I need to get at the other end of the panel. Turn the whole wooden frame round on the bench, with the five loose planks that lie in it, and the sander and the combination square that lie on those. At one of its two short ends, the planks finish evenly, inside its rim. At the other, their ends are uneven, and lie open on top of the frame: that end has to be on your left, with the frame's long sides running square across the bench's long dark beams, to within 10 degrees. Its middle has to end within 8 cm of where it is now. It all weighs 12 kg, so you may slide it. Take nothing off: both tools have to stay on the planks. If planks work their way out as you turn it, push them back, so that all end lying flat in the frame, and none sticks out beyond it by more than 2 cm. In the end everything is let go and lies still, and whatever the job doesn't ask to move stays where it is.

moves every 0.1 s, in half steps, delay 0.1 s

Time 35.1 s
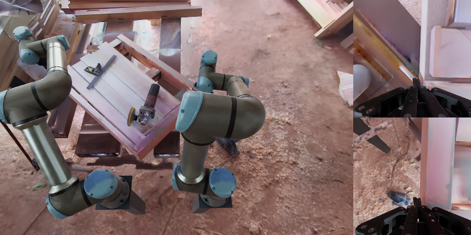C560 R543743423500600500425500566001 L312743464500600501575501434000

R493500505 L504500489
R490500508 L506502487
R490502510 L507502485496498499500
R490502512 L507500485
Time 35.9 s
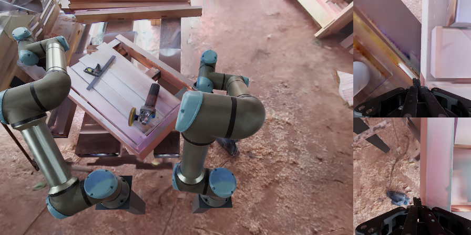C560 R542743425501600500424500565000 L311743461499600500576501435000

R493502517500494502500 L504502480500496498500
R496502520 L506502467498494498500
R496502520502494502500 L501502474498494498500
R498500522502494502500 L505502460498492498500
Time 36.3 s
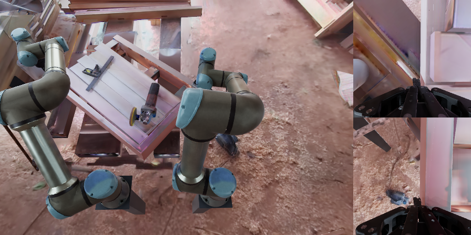C560 R542743428501600500423501563000 L311743458499600500577500436000

R498502524500494502500 L501502472498494498500
R499502528500494500500 L503502460498492498500
R497502526500494500500 L499500469498494498500
R495502526502492500500 L502502456498492498500
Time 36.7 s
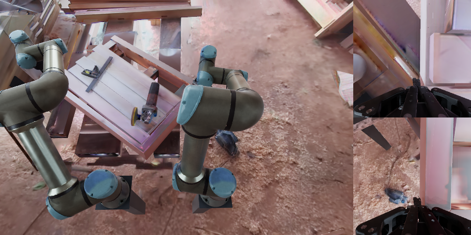C560 R543743432500600500421500561000 L311743454500600500579500439000

R498502536500490500500 L497496469500494500500
R494502531500492502500 L500498453498492500500
R493504548500488500500 L500502467498494500500
R491504529502494502500 L503500450498490498500
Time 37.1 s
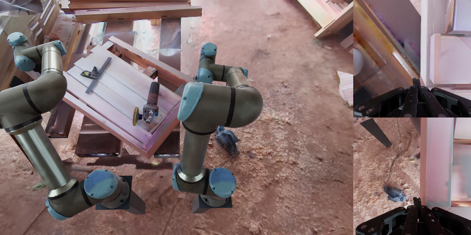C560 R544743435501600500419501559001 L310743450499600500581500442000

R490506553500488502500 L499502463498492498500
R491502525500494502500 L503496452500490498500
R488506543500490502500 L501502470
R488504530500492502500 L503498470500494498500
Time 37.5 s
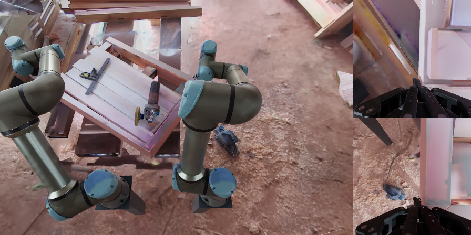C560 R544742440501600500417501556001 L310743445500600500584500445000

R487508548500488502500 L503500460498494498500
R500500500500500500500 L500500500500500500500
R500500500 L500500500500500500500
R505496462500506498500 L506496477
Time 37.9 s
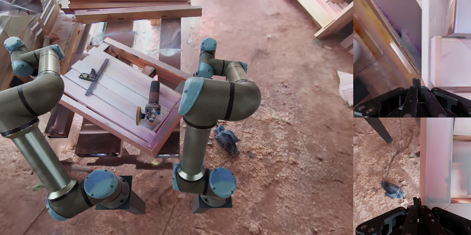C560 R544742444501600500415501552001 L309743444500600500584500446000

R501500472 L502494476
R499502492
hold
hold
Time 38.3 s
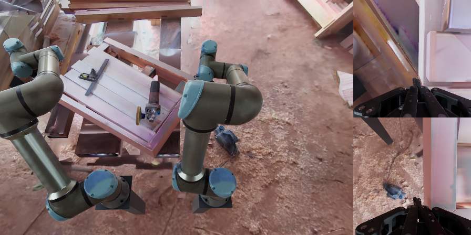C560 R545742440502600501416501555001 L310743441500600500585500447000

R496504501
R491506503
R487508506
R487510506
R488510508
R488510508
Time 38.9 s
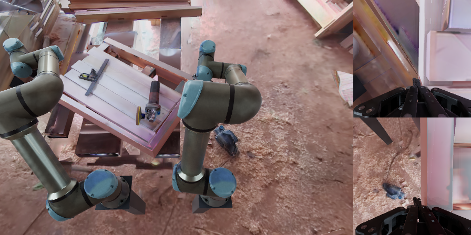C560 R543743441502600501416501555001 L310743441500600500585500447000

R490508508 L500502498
R491506506 L503504496
R488504508500498502500 L503504492
R486502510 L504502491500498500500
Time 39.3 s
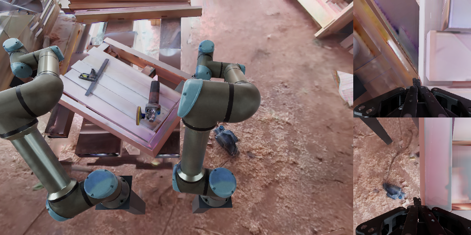C560 R542743442502600500416502555000 L310743441500600500585500447000

R486502512499494504500 L506502487
R486502512499494504500 L506502487498496498500
R485502514499494504500 L507504485
R487504514500496502500 L507504485498496498500
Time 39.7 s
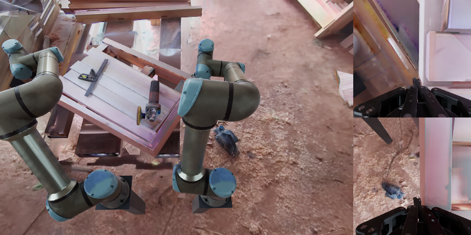C560 R542743444501600500415501553000 L310743439499600501586501449000

R487504516500494502500 L507504483
R489504516500492502500 L508504479498496500500
R485504528500490502500 L510504469498492500500
R484506530500490502500 L505502474498494500500
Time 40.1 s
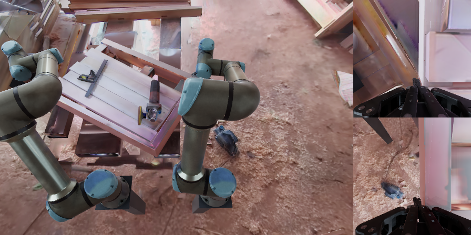C560 R542743446501600500414501551001 L310743437500600501586501450000

R486504522500492502500 L510504455498490500500
R481504537499488504500 L503500472500494498500
R486504524499490504500 L511504449498490498500
R481504539499488504500 L505504470498494498500
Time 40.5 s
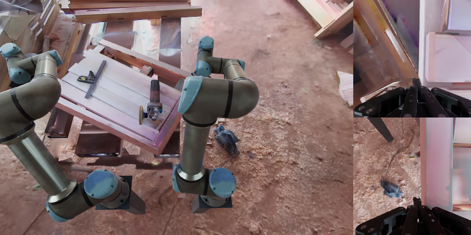C560 R542743449501600500412501548001 L310743432500600501589501454000

R482504531500490502500 L507502473498494500500
R477508547499486504500 L506502469498494500500
R482504521500492502500 L507502471498494500500
R477506547500488502500 L509504463498492500500
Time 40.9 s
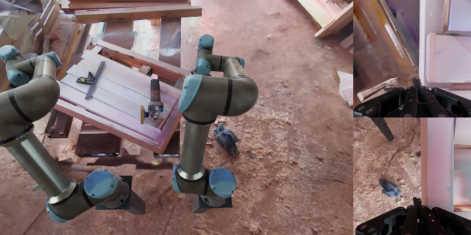C560 R541743453501600500410501544001 L310743428500600500590500456000

R484504521500492502500 L510502455500490500500
R478506545500488502500 L508504465500492498500
R484504521500492502500 L513502450498490498500
R475506538500488502500 L507504471498494498500
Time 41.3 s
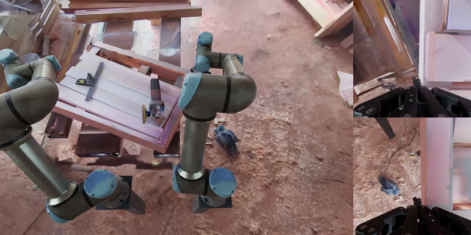C560 R541743456501600500409501541001 L310743424499600501592501460000

R477508537500488502500 L516504446498490498500
R482504521500492502500 L510504465498492498500
R477502537502490502500 L514500456498490498500
R484504521500494502500 L514504454498490498500
